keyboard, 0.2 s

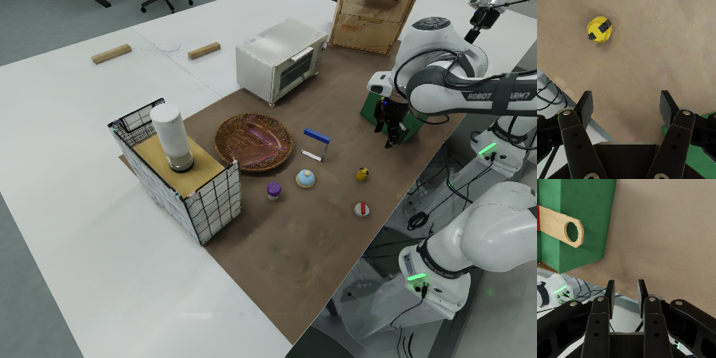R 759 493 953, -33 86 -38, 56 50 66, 26. L 401 568 574, 15 99 0, -21 3 98, 68. Camera 716, 5 82 57, 100 -6 0

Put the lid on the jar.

R> x1 L> a9 f10 s25 e3 l1
